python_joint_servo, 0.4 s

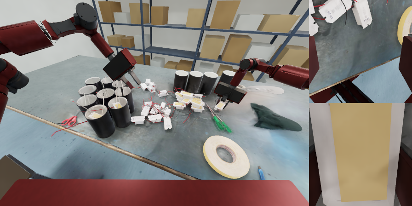R joints 7 62 -21 -43 111 85 -119, 637 -475 42, -5 6 -100, 76 65 0, 42. L joints -25 76 9 -62 -145 80 -28, 553 102 262, -18 -58 -79, -27 -75 61, 54. Torso joints 515. Base. Head 0 42. Camera 92 1 548, 74 0 -67, 0 -100 1
right.servo_j([0.128, 1.084, -0.366, -0.742, 1.941, 1.484, -2.071])
right.gripper.move(0.042)
left.servo_j([-0.438, 1.329, 0.161, -1.082, -2.533, 1.390, -0.492])
left.gripper.move(0.054)
torso.move(0.515)
base.move(0.000, 0.000, 0.000)
head.move(0.000, 0.733)

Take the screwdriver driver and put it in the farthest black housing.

right.servo_j([0.226, 1.096, -0.334, -0.759, 1.989, 1.575, -1.951])
right.gripper.move(0.000)
left.servo_j([-0.361, 1.367, 0.058, -0.994, -2.579, 1.327, -0.521])
head.move(0.000, 0.731)
